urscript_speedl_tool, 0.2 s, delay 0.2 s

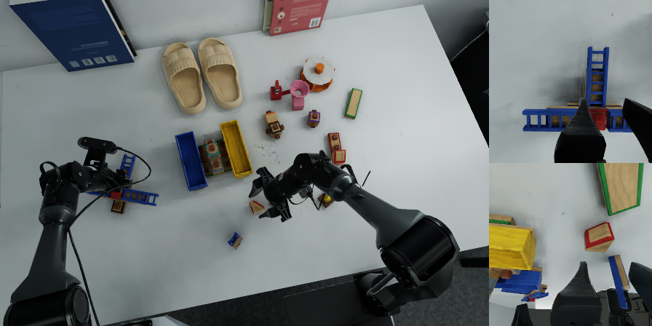R 41 860 150, -47 85 -24, 43 -2 -90, 53. L -332 843 218, 6 96 26, 98 -1 -19, 47. Camera 930, 0 96 29, 100 0 0

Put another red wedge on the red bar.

speedl(in_tool([0.017, -0.011, -0.009, 0.08, 0.05, 0.10]), a=5) # right
rq_move(117) # right
speedl(in_tool([0.000, 0.000, 0.000, 0.00, 0.00, 0.00]), a=5) # left
rq_move(134) # left
